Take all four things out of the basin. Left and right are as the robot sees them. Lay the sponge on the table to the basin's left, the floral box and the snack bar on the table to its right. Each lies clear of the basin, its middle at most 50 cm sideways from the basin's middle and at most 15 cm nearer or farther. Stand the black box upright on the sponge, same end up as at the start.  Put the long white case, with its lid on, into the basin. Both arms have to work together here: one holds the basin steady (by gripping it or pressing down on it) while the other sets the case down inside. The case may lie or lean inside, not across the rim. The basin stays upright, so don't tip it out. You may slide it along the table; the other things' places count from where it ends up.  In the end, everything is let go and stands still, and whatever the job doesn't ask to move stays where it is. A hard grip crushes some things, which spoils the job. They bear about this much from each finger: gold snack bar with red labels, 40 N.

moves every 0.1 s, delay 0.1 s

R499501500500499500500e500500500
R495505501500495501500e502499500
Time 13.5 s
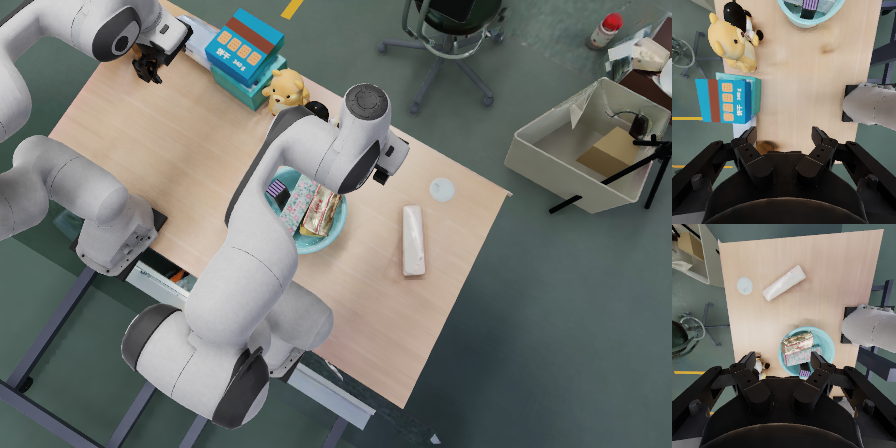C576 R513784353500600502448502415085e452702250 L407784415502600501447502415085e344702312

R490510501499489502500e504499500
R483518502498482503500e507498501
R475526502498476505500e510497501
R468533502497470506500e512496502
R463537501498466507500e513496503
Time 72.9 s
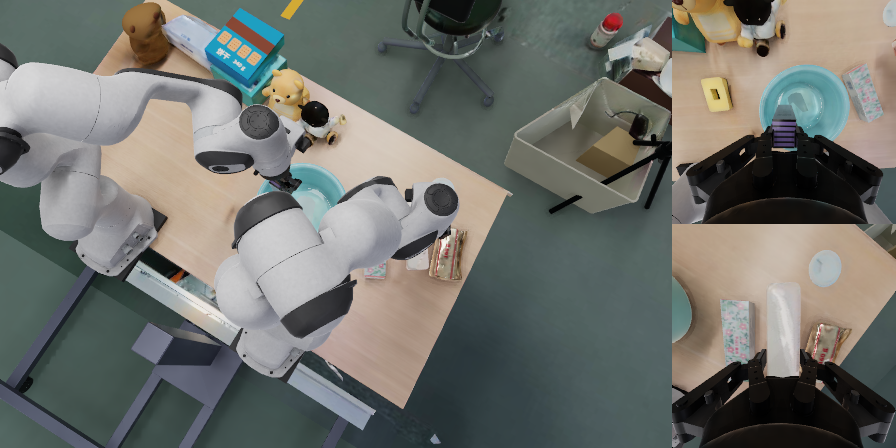C576 R552841328500600500600500501051e486695285 L468815356502600499582498443026e364693345

R502502499 L496493503
R502502499 L496497502
R502502499 L497500501
R502502500 L498502500
R502502500 L499502500
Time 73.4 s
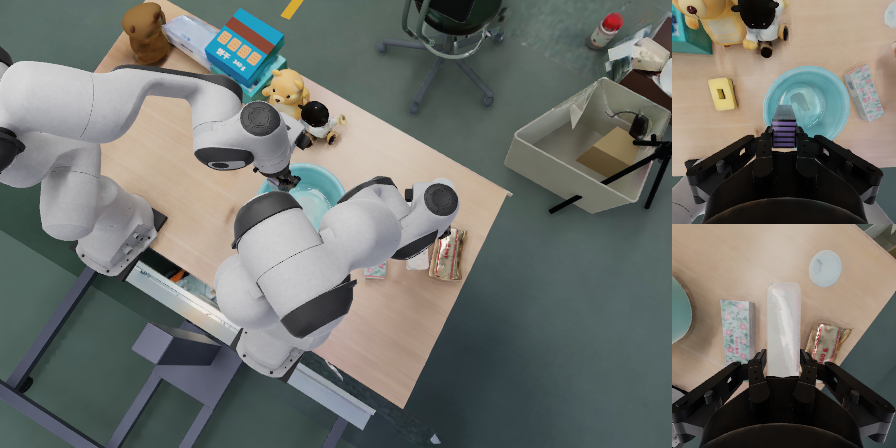C576 R552841328500600500600500501051e486695285 L467812357500600500583499443026e363693345

R502502500 L499502499
R502502500 L500502499
R502502500 L500502499
R502501500 L500502499
R502500501 L500502499
R503500501 L500502499
R502500501 L500502499
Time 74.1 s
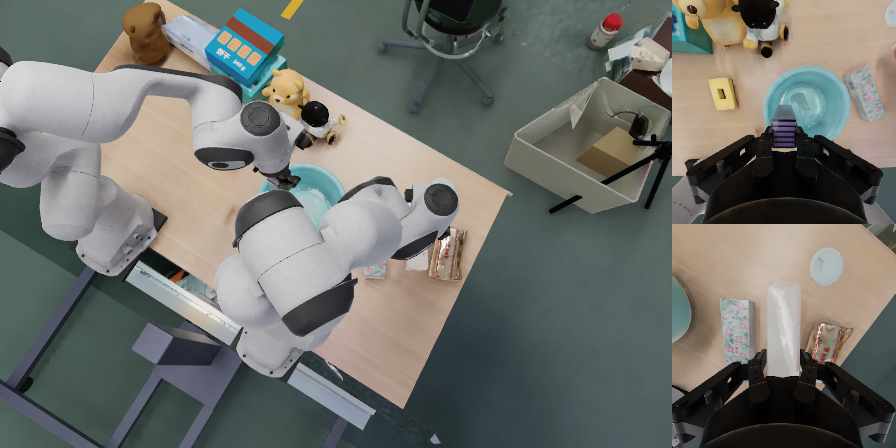C576 R552841328500600500600500501051e486695286 L467812357500600500583500444026e363693345

L500502499
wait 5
L497500505
L493499509500499500490
L483499520500498499490
L473498530500497499490
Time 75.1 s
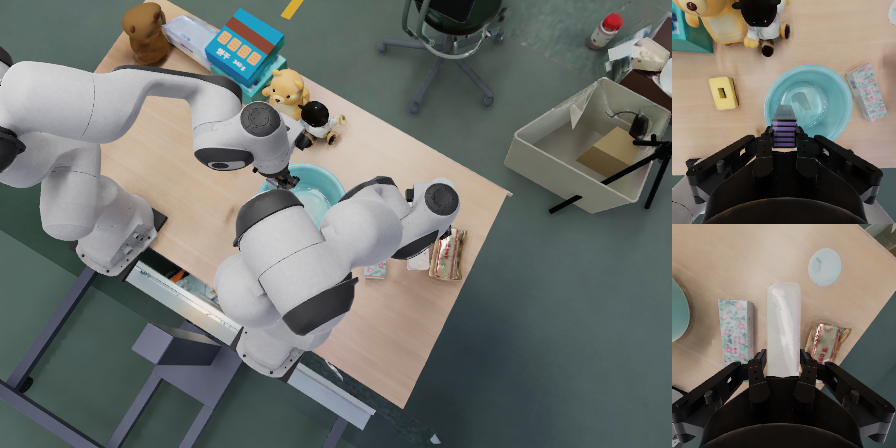C576 R553841328500600500600500500051e486695286 L466813358499600500583500444026e362693345

L471496531
L467494533
L465493533499499498490
L462494534499498498490
L470494525
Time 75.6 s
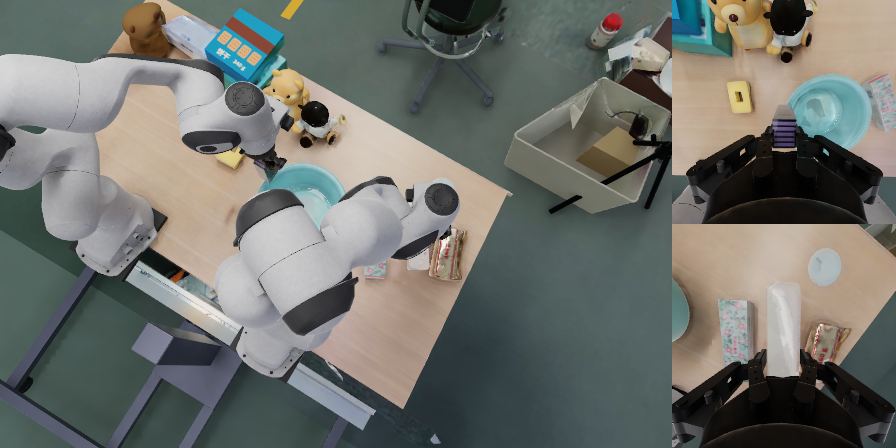C576 R553841328500600500600500501051e486695286 L457814369499600500585501448026e356694345

L468497525
L467499526499500499490
L464502531499499500490
L471501524
L470504524
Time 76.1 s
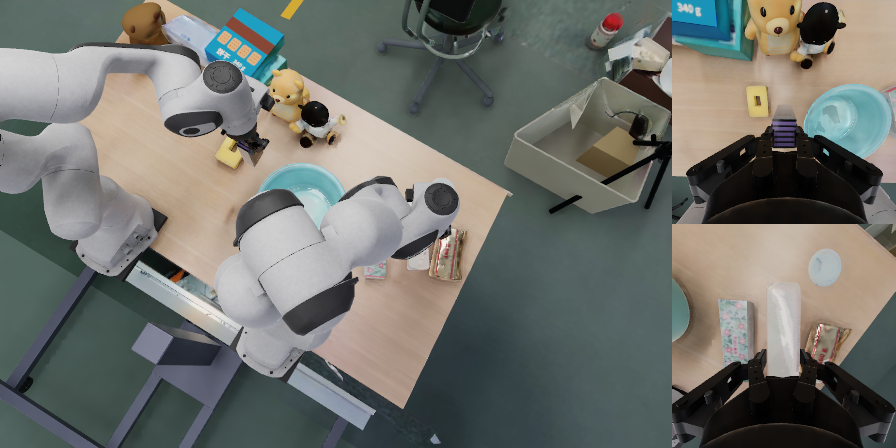C576 R553841328500600500600500501051e486695286 L447814380499600500587501451026e349695344

L470508524499499499490
L467512528
L474510522
L479516519500500497490
L484520515500500497490
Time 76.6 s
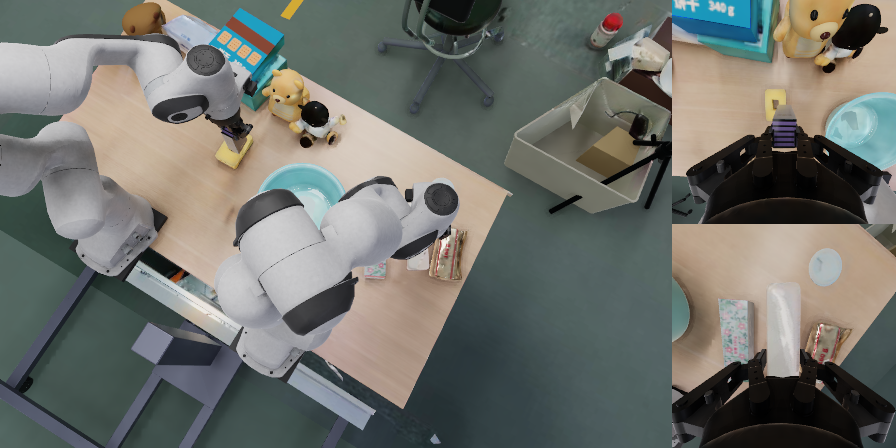C576 R553842328500600500600500501051e486695286 L436818390498600499588502453026e346695344

L487523513
L488524512
L492518510
L496517507
L499515505
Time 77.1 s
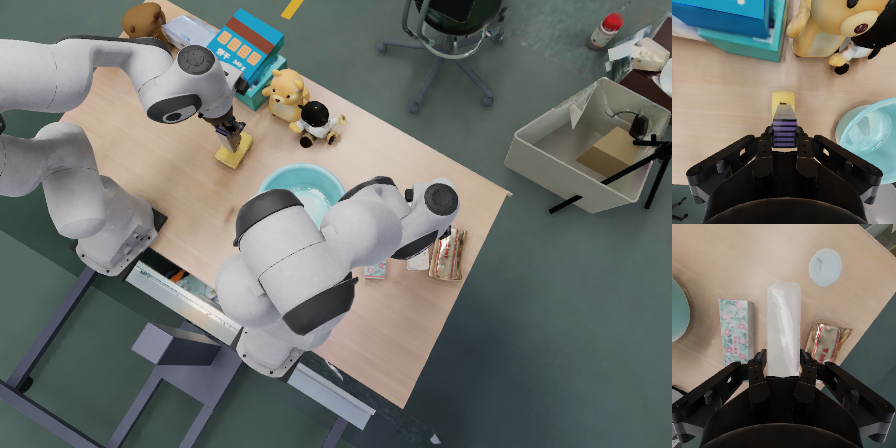C576 R553842328500600500600500501051e486695286 L432825393499600499589500454026e348695345

L500515504
L500514504
L499514504
L500511504
L500511503
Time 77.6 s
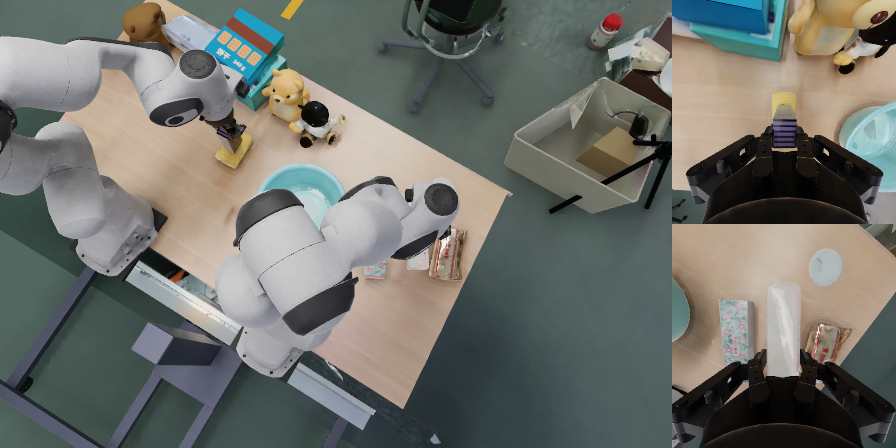C576 R553842328500600500600500501051e486695286 L432829394499600500589501454026e353694347

L500511503
L500509502
L500506502
L501504502
L501502502
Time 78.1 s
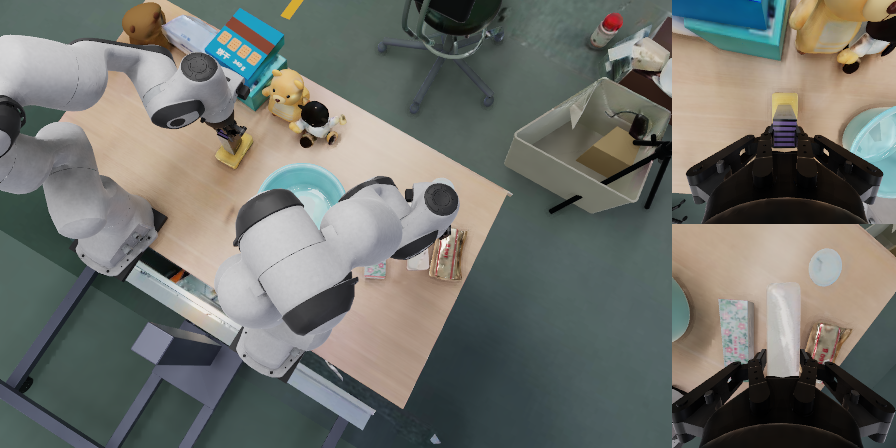C576 R553842328500600500600500501051e486695286 L431832394499600500589501454026e355694348

L501501502
L501501502
hold
hold
L501501498
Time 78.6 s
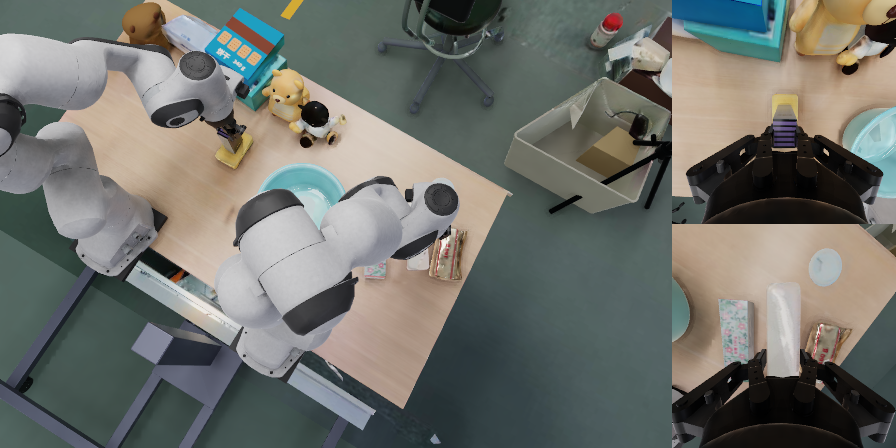C576 R553842328500600500600500501051e486695286 L431832395500600500588500453026e355694348

L501501498
hold
hold
hold
hold
L500500500500499500537
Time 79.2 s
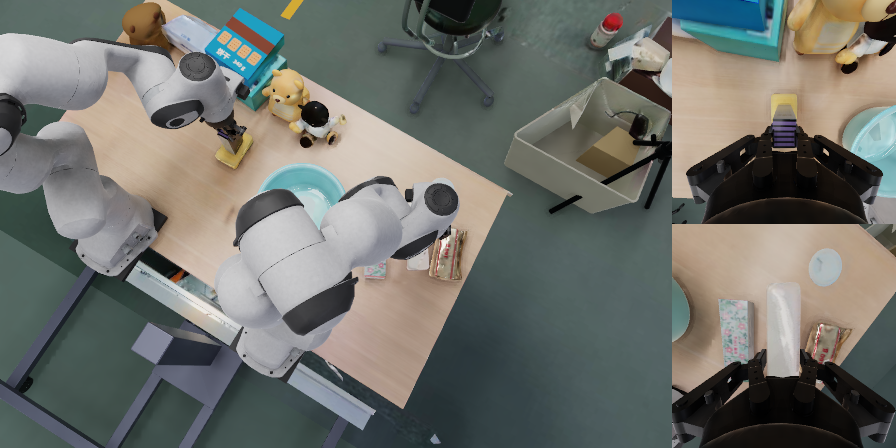C576 R553842328500600500600500501051e486695286 L431833394500600500588500452026e356694349

L500500500500499500537
L500500500500499500537
L500500500500499500528
L500500500500499500519
L500500500500499500510
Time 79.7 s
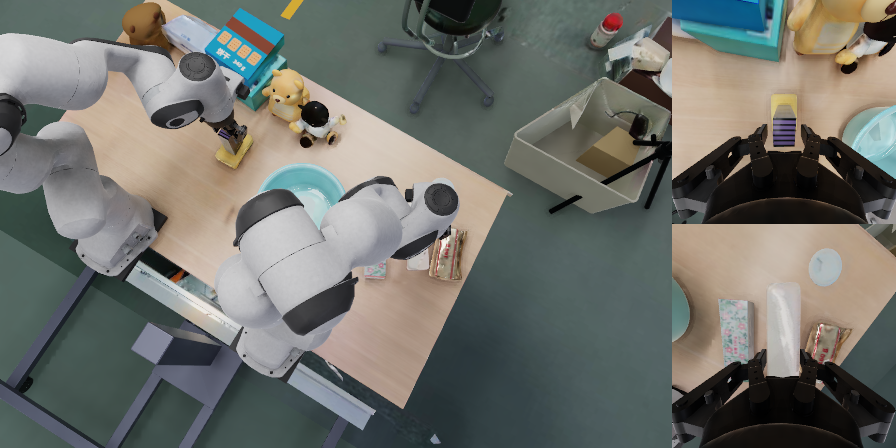C576 R553842328500600500600500501051e486695286 L432833395500600500588500452057e356694349

hold
hold
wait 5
R495496501500501501490 L500493500
R490493502499503501490 L500487500
R477486505496506502490 L503474497499501499500
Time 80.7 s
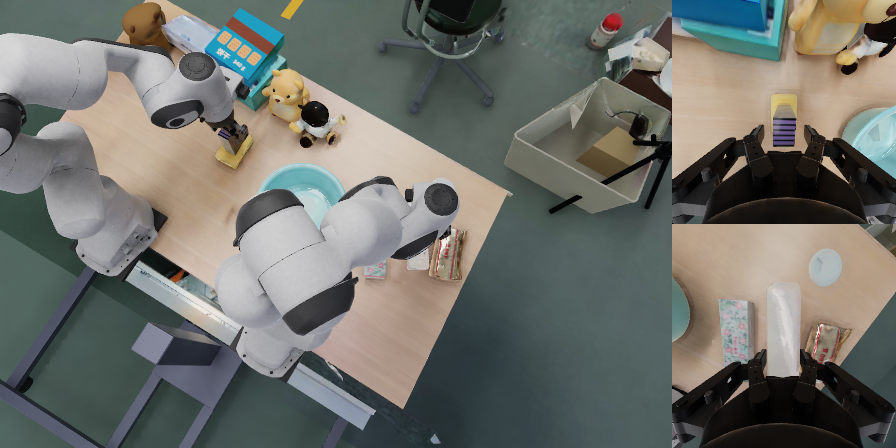C576 R553841328500600500600500501051e486695285 L432832395501600500588499453062e355694348

R465479507494510503490 L506462494497502498500
R464477506493510502490 L506460492496502498500
R461473506493511502490 L513465484493505496500
R460472504492512502490 L518474476490507494500
R458471503492513502490 L523482470488509493500
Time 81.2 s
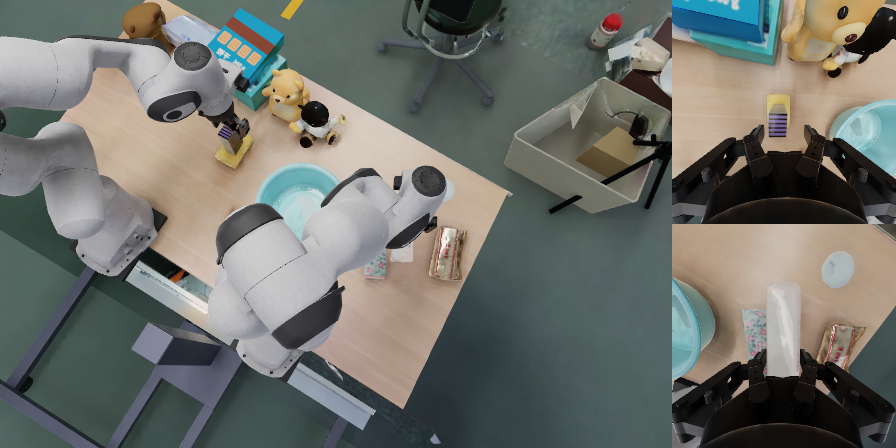C576 R542836332496600494600504492051e480694280 L435824393505600497588494454062e348695346

R468477500493510501490 L516489477490508495500
R467478501493511500490 L516494479489509495481
R464479501492512501490 L518497479488509494481
R457478504491513501490 L522499477487510492484
R465482504493510501490 L517499483490508494494
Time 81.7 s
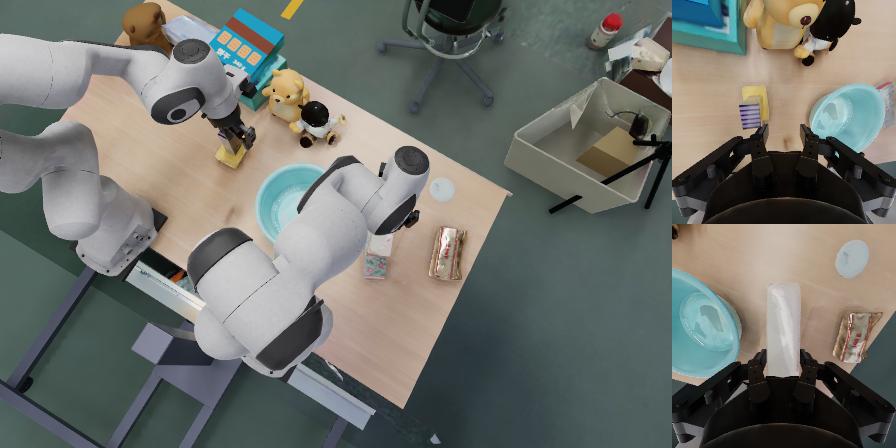C576 R530829334492599487598505479051e472694272 L442821384514598483584479449047e346695350

R462483506493511501490 L518506484491508494500
R459484505492512502490 L520512485491509493500
R453483506491514502490 L523517483489510491500
R464486505493511501490 L519515488492508494500
R463487507492511501490 L518516490493508494500
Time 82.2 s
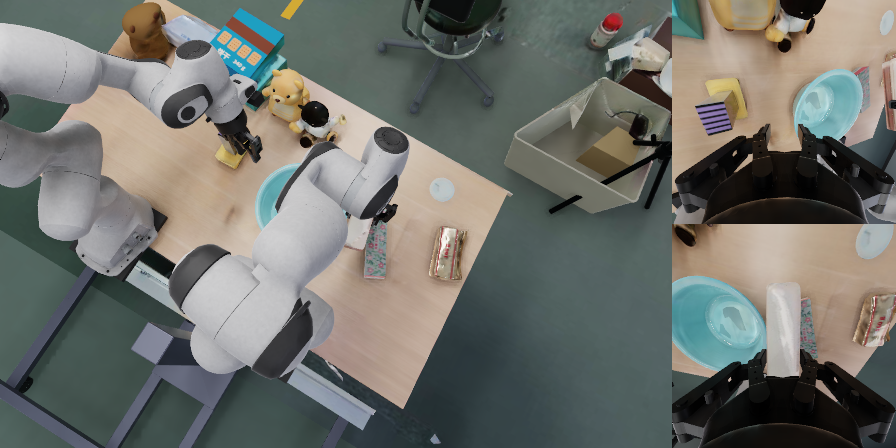C576 R515824336487597480594506467051e468694268 L448824376522592469577464448043e350695355

R460488507492512502490 L519517491494508494500
R454489508491514502490 L521518489492509492500
R465490507492511501490 L516515493495507494500
R464492508492511501490 L513512496497507496500
R461493508491512502490 L512508498498506497500
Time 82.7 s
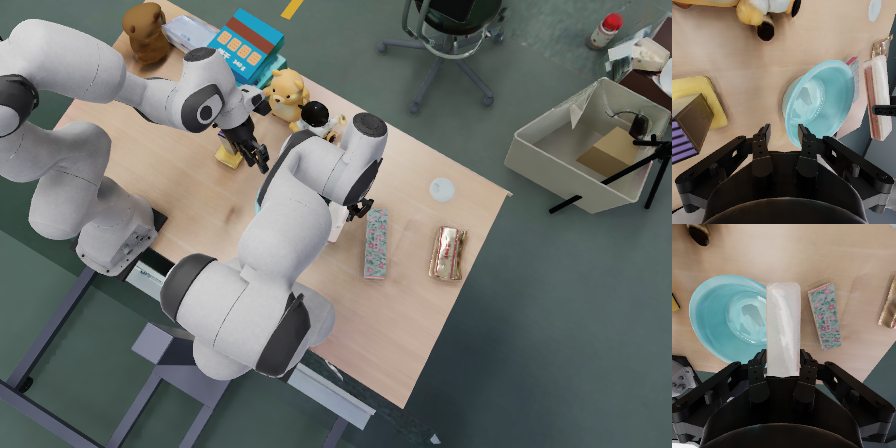C576 R501822339482595475590505456051e467695267 L453831372527587458571453448043e361695359

R457494509490513502490 L512505497498505497500
R464495508491510501490 L510503496498505497500
R468496508492509501490 L508500496498505498500
R472497507492509501490 L506499497498504498500
R474498507492508501490 L506497497498504498500
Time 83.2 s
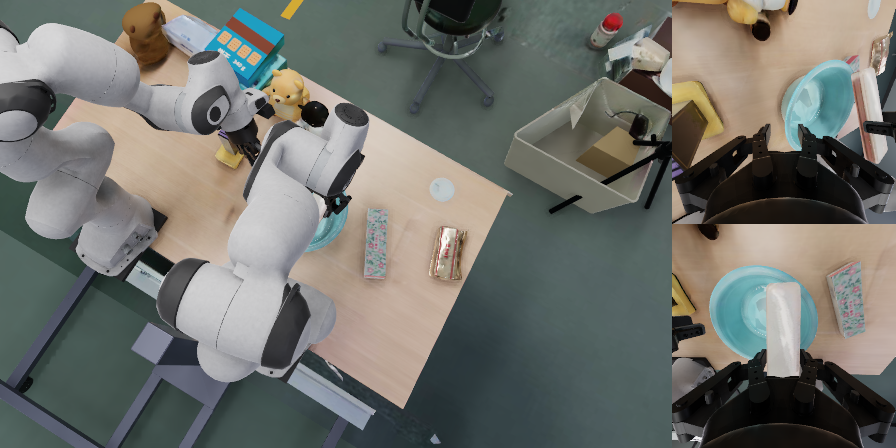C576 R488821342477593472584505446051e466694268 L455833371528586458569452447043e367695358

R477498506492507501490 L505496497498504498500
R480498506492506501490 L505496497498504499500
R483498505493506501490 L504496496497503499500
R487498504494505500490 L503498497498502500500
R488498504494504500490
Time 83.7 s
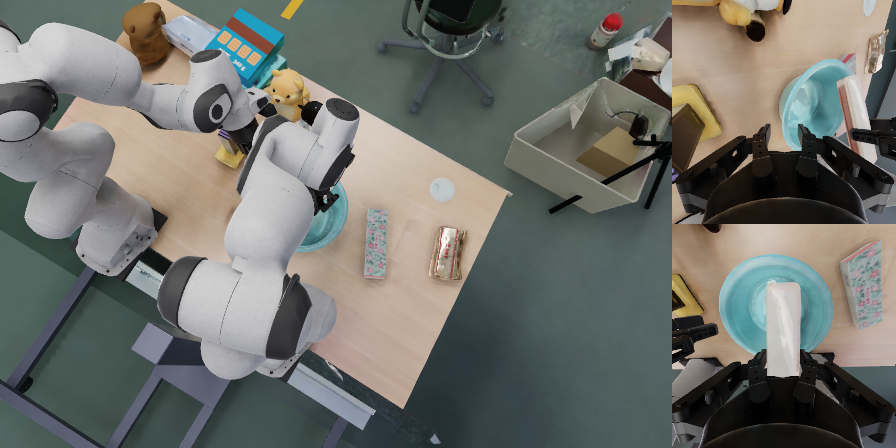C576 R481821343473591470580504441051e467694269 L456832371528585456567450446043e368695358

R488498504494504500490
R487497504494504500490
R486498504494504500490
R489497503494504500490
R492497503495503500490
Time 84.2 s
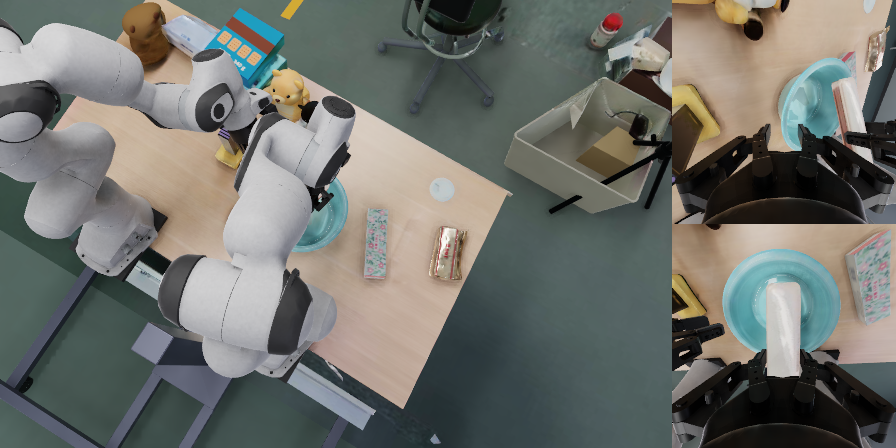C576 R478821344472591469579503438051e467694270 L456833370527585455567450445043e369695358

R494497502495502500490
R495497502495502500490
R495498502495502500490
R495498502495502500490
R496498502496501500490
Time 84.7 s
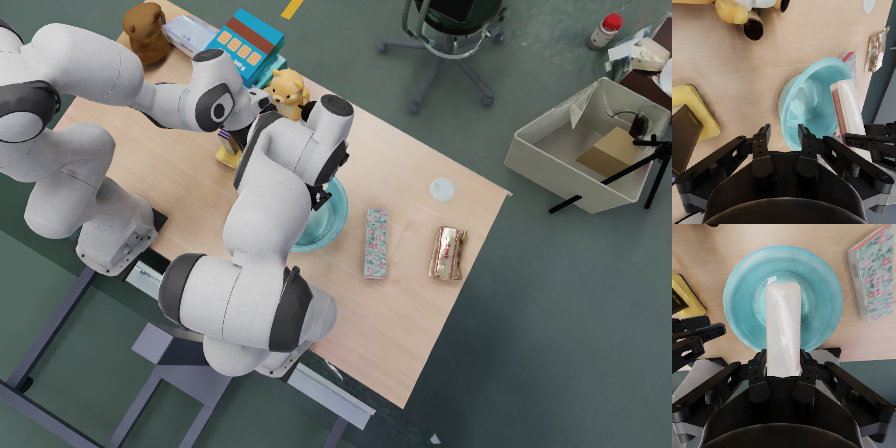C576 R477821344471590467578502437051e467694271 L456833370527585455567450445043e369695358

R498499501
hold
hold
R502500499
R502500499
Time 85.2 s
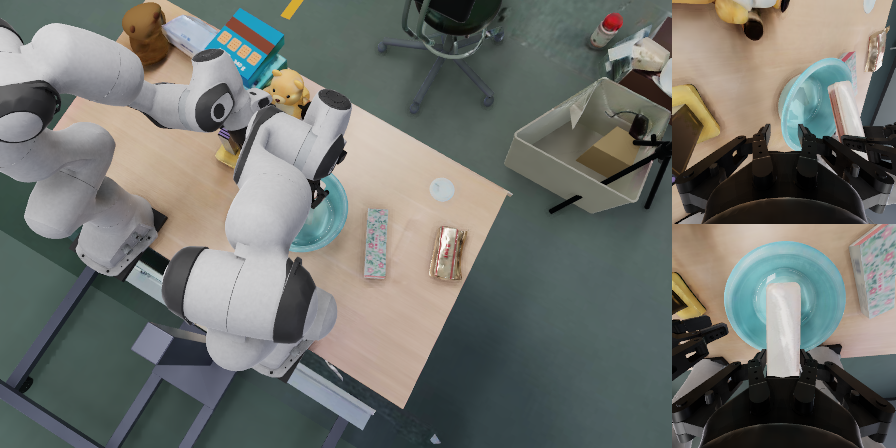C576 R476820345471589465577500437051e468694274 L456833370527585455567450445043e369695358

R502499499
R502499499
hold
hold
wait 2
L501503498
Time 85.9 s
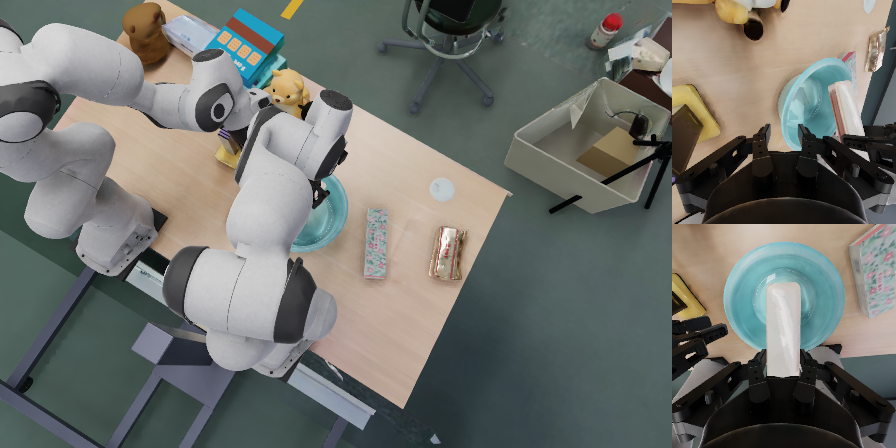C576 R476820345471589465577500436051e468694274 L456833370527585455567450445043e369695358

L502506497
L503513493
L504518491
L503521491
L503520494502503501500
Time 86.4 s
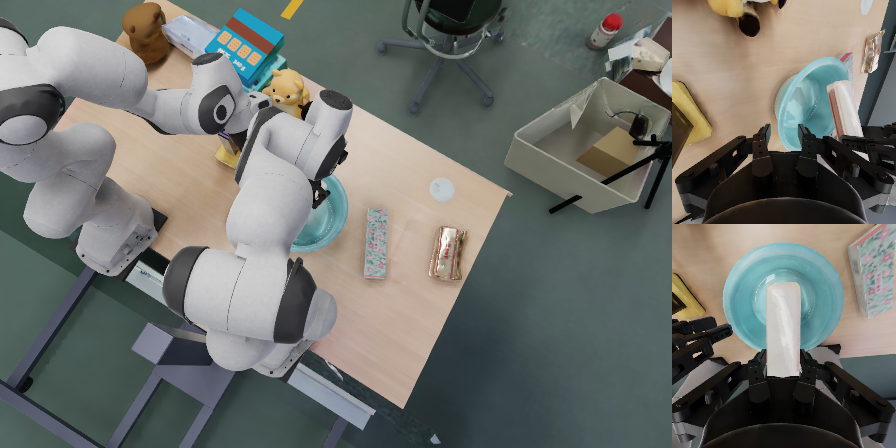C576 R477820345471589465577500437051e468694274 L457834368529584454567448448043e372695357

L504518498503503501500
L505515500503502501500
L505513500502502501500
L505512499
L504511498
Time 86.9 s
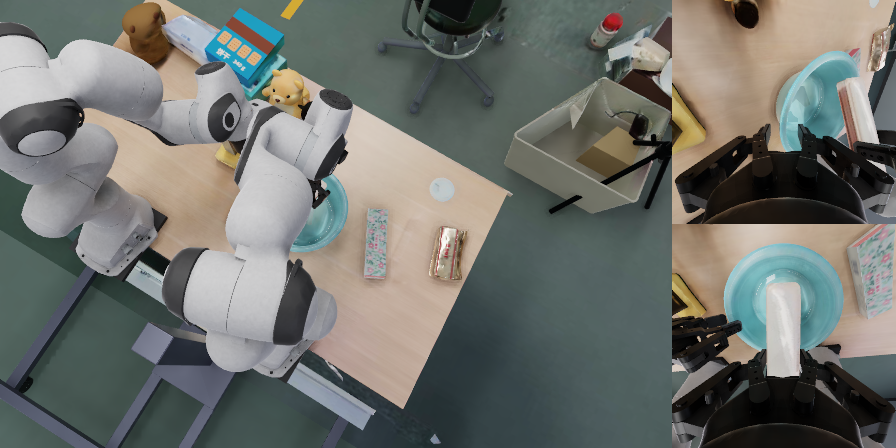C576 R477820345471589465577500437051e468694273 L458839366529584454567448447043e379696354

L504511498
L504509498502502501460
L503507498502502501460
L503506498502502501460
L503505499501502501469
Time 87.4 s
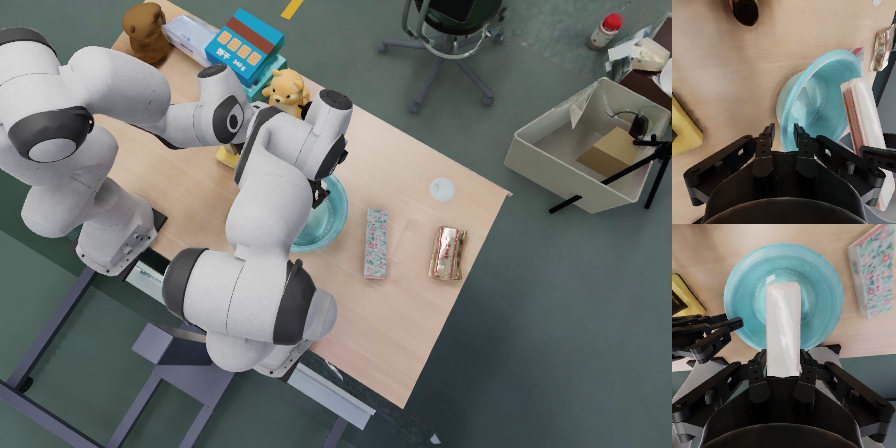C576 R477820345471589465577500437051e468694273 L458841366529584454567448447026e383696352

L503504499501502501479
L502505500502502501487
L501505500502502501487
L500505500501501501487
L499504500
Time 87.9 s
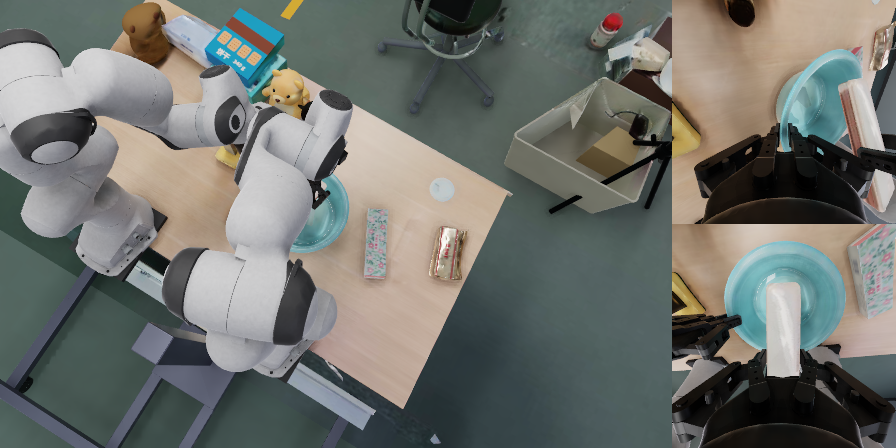C576 R477820345471589465578500437051e468694273 L460841365528584454566448446013e384696351

L498504501
L497504501
L496504501
L496504501
L496504501
L496504501
L496504501
L496504501
L496504501
L496504501
L496504501
L496504501
L496504501
L496504501
L496504501
L496504501
R500507501 L496504501
R501514501 L496504501
R502527502 L496504501
R503537502 L496504501
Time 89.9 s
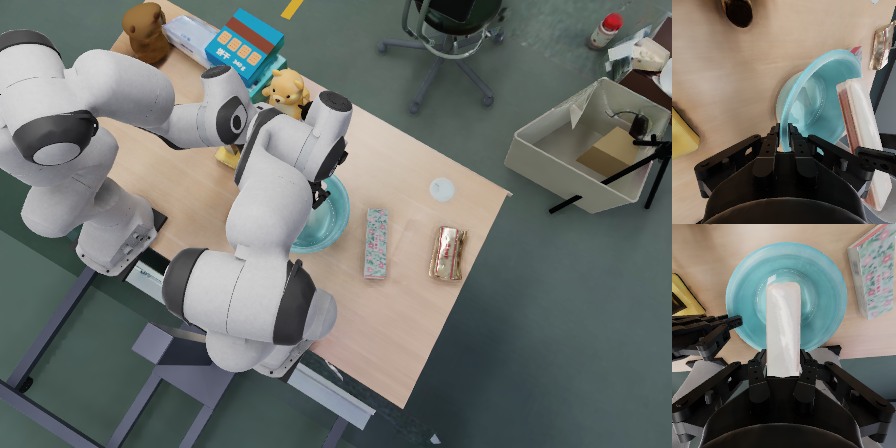C576 R477821345472590466577500437051e468694274 L460841365528584454566448446013e384696351

R503545503 L496504501
R503549504497501502490 L496504501
R501538504497501503490 L496504501
R500535505497501503490 L496504501
R499532506 L496504501
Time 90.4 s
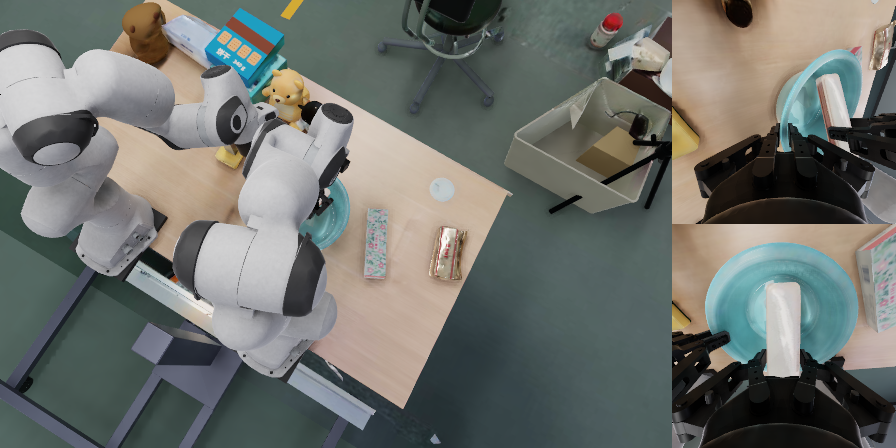C576 R479834344473590466578500437051e471693284 L460841365528584454566448446013e384696351

R499527507499501502490 L496504501
R498524506501501501490 L496504501
R497521505502501500490 L496504501
R496519503503501499490 L496504501
R494518501503501498490 L496504501
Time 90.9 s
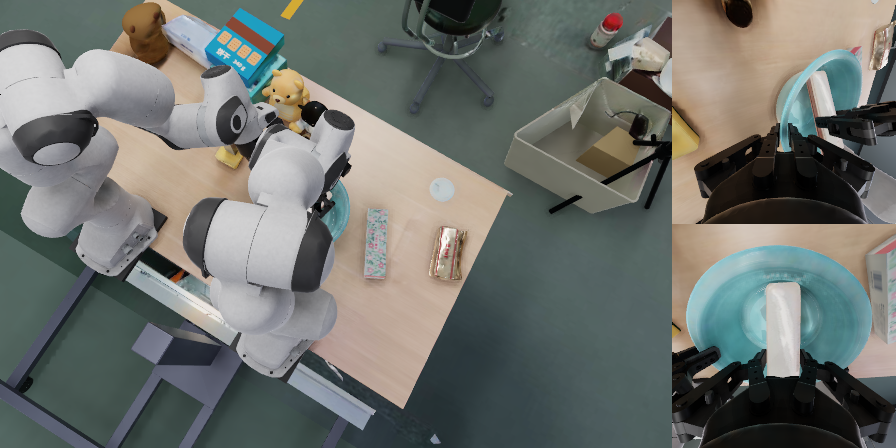C576 R480842345473590467578500437051e474694292 L460841365528584454566448446013e384696351

R493514500 L496504501
R493513501 L496504501
R493513501502501499490 L496504501
R493512502 L496504501
R493514501502501499490 L496504501
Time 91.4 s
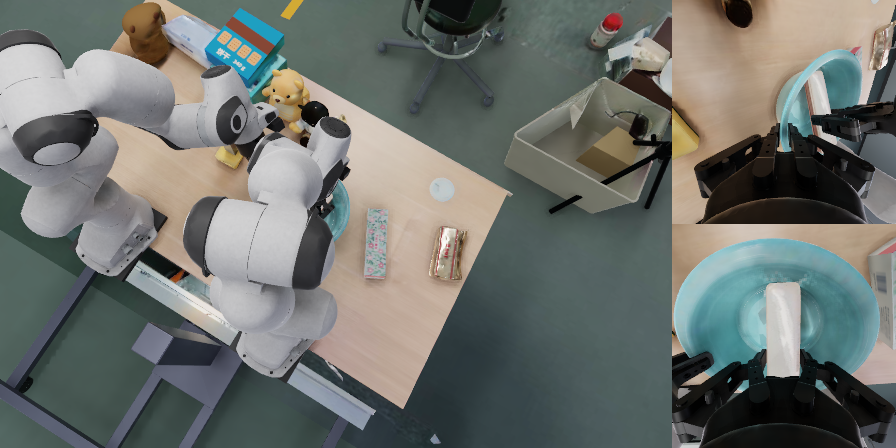C576 R480845344476592470578500437051e474694293 L460841365528584454566448446013e384696351

R493514501502501499490 L496504501
R494512501 L496504501
R494510502 L496504501
R495508503 L496504501
R495507503 L496504501
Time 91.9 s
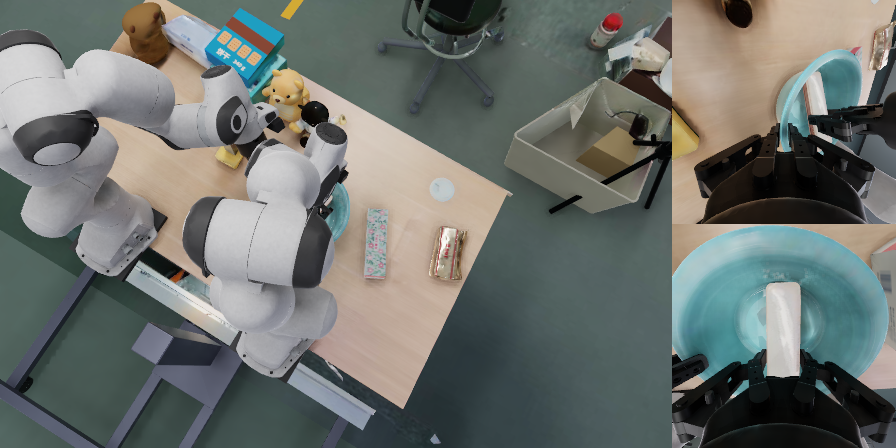C576 R480847344477593472578500437051e474694293 L460841365528584454566448446013e384696351

R495507503 L496504501
R495507503 L496504501
R495507503 L496504501
R496506502 L496504501
R498504502 L496504501
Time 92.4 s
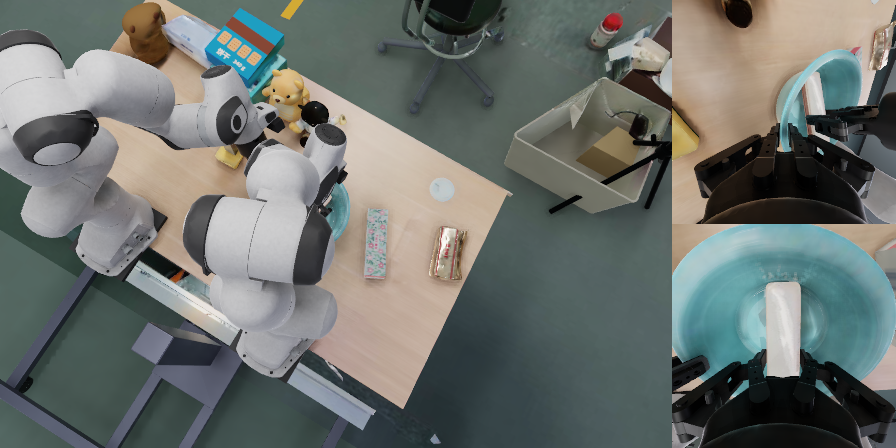C576 R479848344477593473577501436051e474694294 L460841365528584454566448446013e384696351

R498504502 L496504501
R498503502 L496504501
R498503502 L496504501
R498503502 L496504501
R498503502 L496504501
R498503502 L496504501
R498503502 L496504501
R498503502 L496504501
R498503502 L496504501
R498503502499500500519 L496504501
R498503502499500500519 L496504501
R498503502499500500519 L496504501
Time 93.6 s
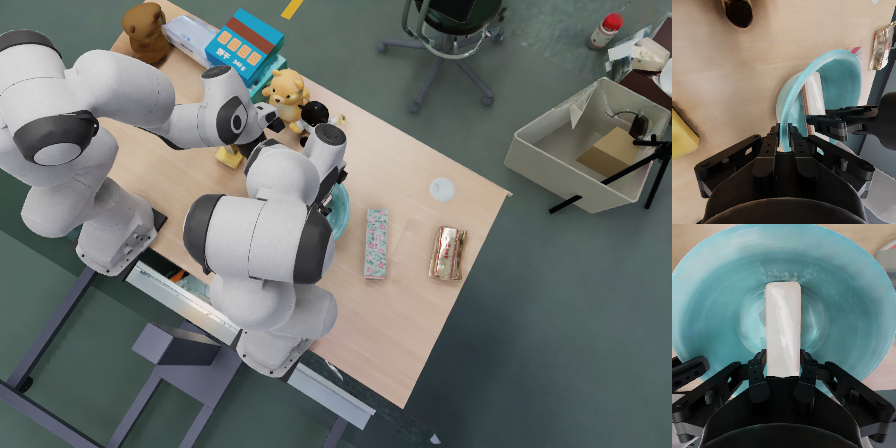C576 R479848344477593473577501436054e474695294 L460841365528584454566448446013e384696351

R499502501499500500513 L495504501
R500500502500500500505 L495504501
R501498502 L495504501
R501497501 L495504501
R500497500 L495504501
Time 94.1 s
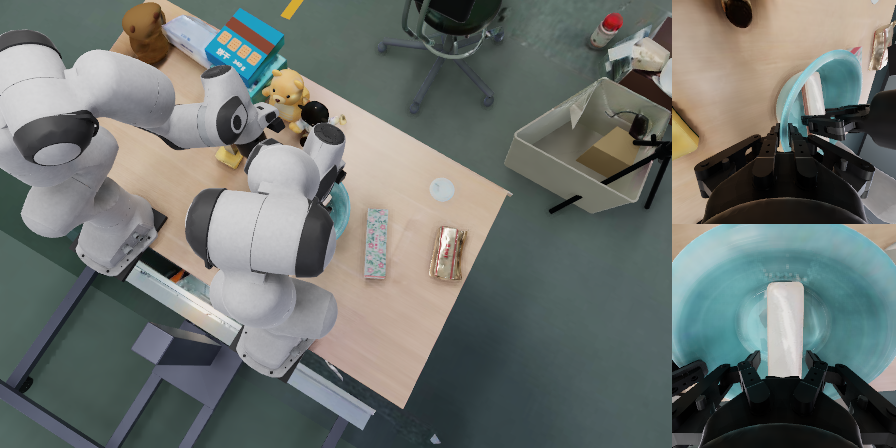C576 R478850344477593472577500437071e474695296 L460841365528584454566448446013e384696351

R500498499 L495504501
R500498499 L495504501
R500498499 L495504501
R500498499 L495504501
R502492501 L495504501
R503486503 L495504501
R507472506 L495504501
R512460508 L495504501
R515458508 L495504501
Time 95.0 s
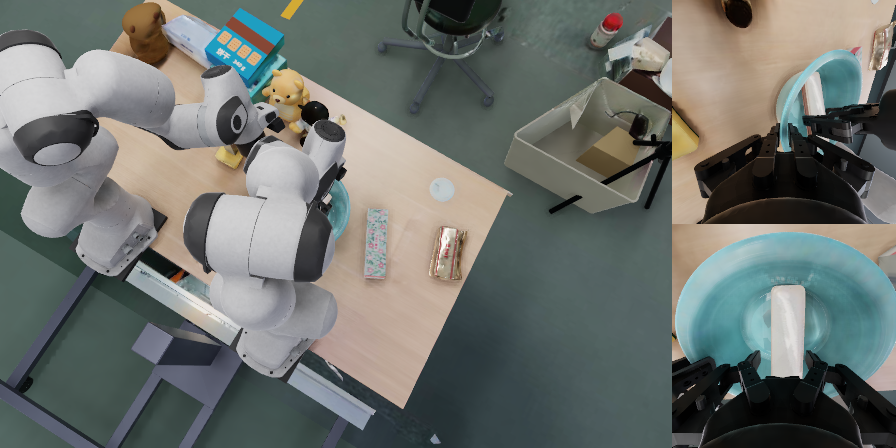C576 R478846346476593473578501437071e474694294 L460841365528584454566448446013e384696351

R525457506 L495504501501500501531
R532459503 L495504501501500501531
R538460501 L495504501501500501531
R531470499 L496504501501500501529
R534472498 L498501501501500501519
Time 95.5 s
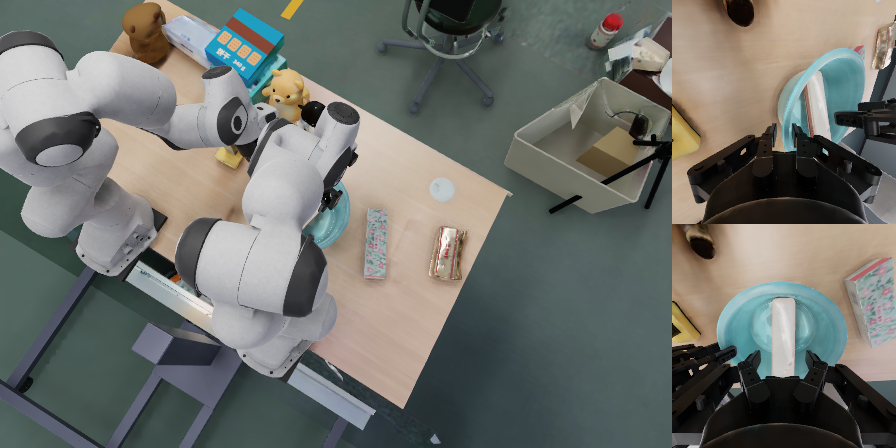C576 R486832350476594474577502436071e472693283 L459842365527585455567449445029e385697350

R536473497 L500498500500500499510
R537475496 L502496500
R534478496 L500491503
R530481495 L499486505
R521487494 L496473509
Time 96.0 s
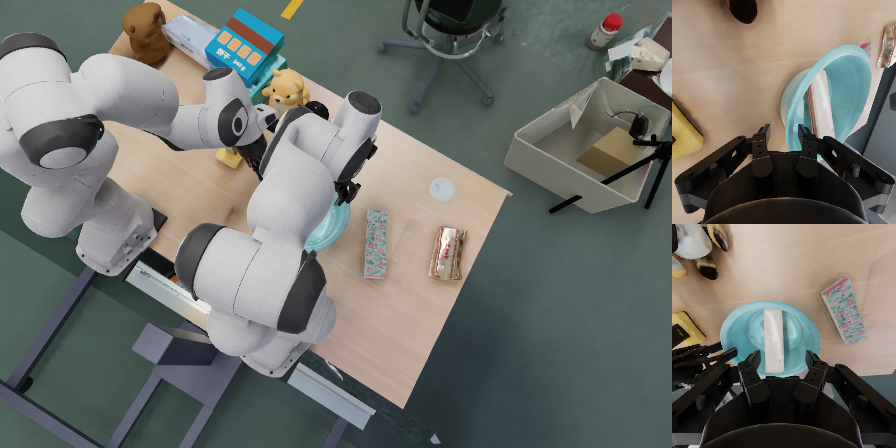C576 R496824352476594475576502435071e472693280 L459843365526585455567450444044e385697350

R514492493497498499500 L493463512
R510496493497498499500 L493462510
R508497492498498499500 L494461505498497498500
R508498493 L493466501498497498500
R508498493 L493471498498497499500
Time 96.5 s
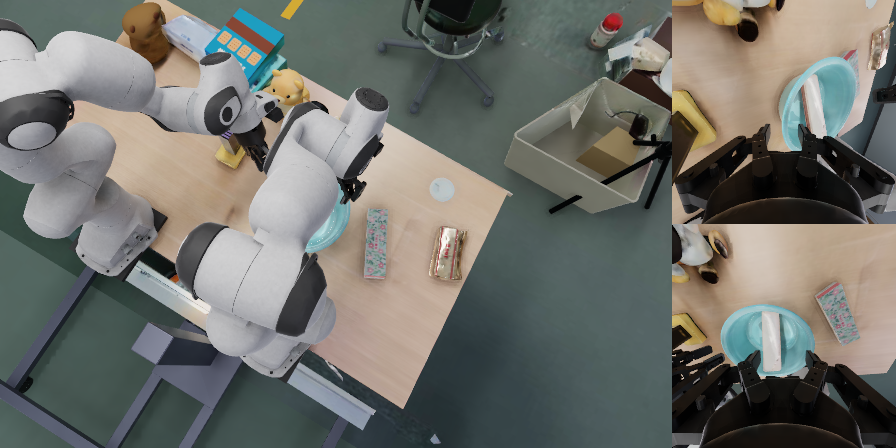C576 R498822352476594474576502436071e472693279 L458833370526586455566451443044e373695356

R507498494 L494475496
R505498496 L494480496
R503498498 L494483496
L494488496
L494489496
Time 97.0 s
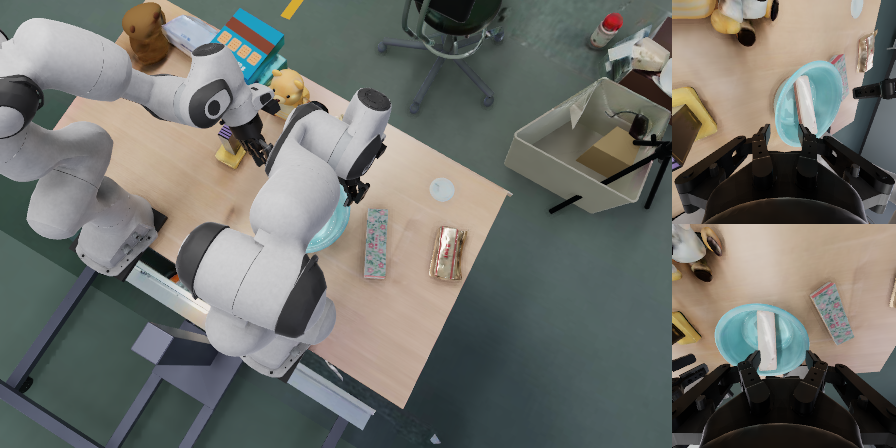C576 R500821350477593472577500437071e472693279 L458826370528585455566449445044e362695359

L493489497
L493488497
L493488497
L493491496
L493493496
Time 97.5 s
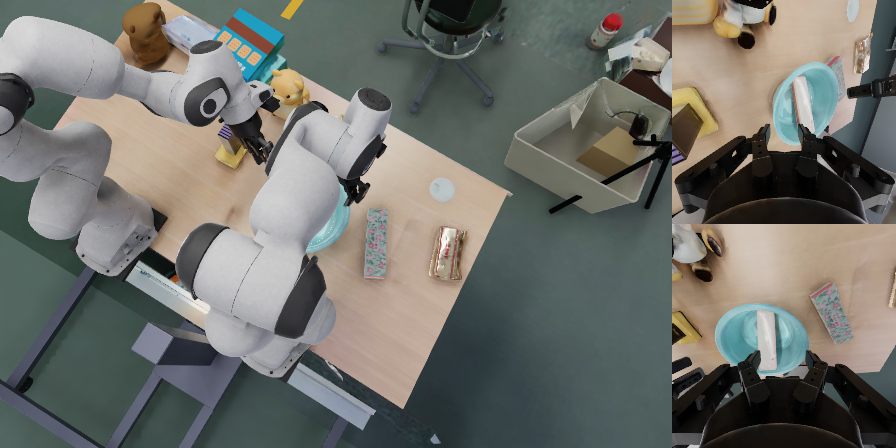C576 R500821350477593473577500437071e472693279 L458823371528585456566449445044e359695359

L492495496
L492496496
L493497496
L494497496
L496497497
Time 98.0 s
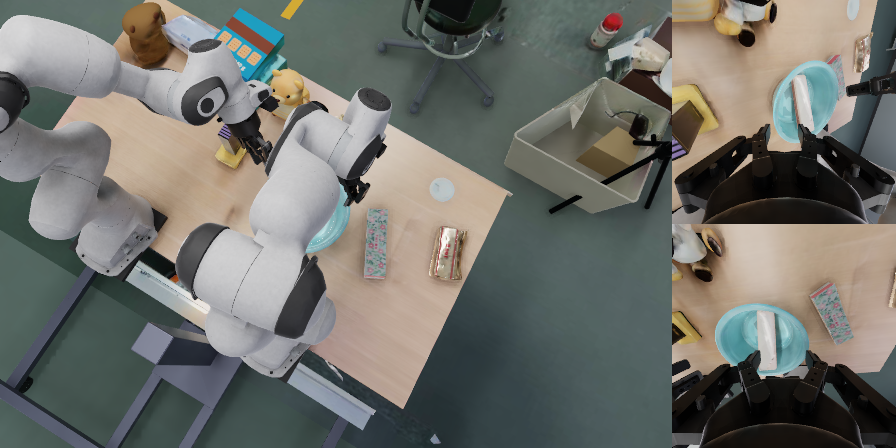C576 R500821350477593473577500437071e472693279 L457822370528585455567450445044e357695360

L498498498
hold
hold
hold
hold
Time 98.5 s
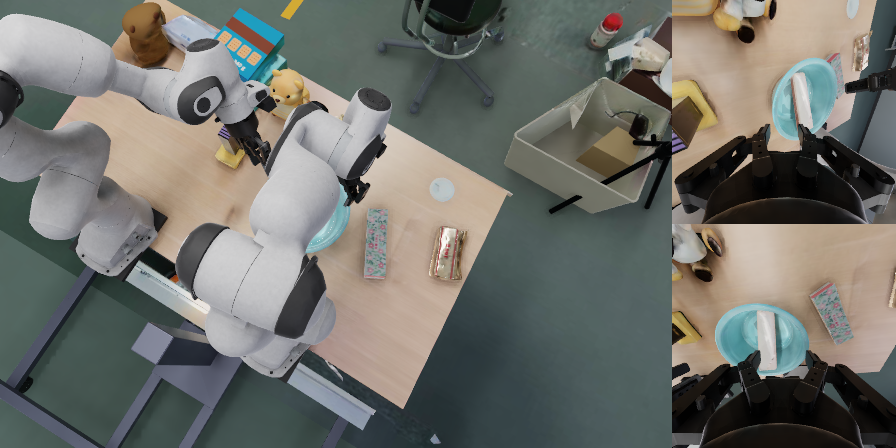C576 R500821350477593473577500437071e472693279 L457821369528585454567449446044e355695360

hold
hold
hold
hold
hold
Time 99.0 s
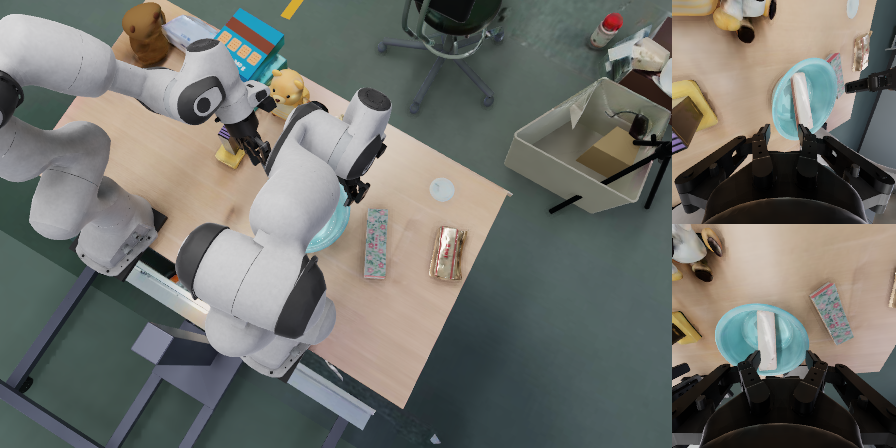C576 R500821350477593473577500437071e472693279 L457821369528585454567449446044e355695360

hold
hold
hold
hold
hold
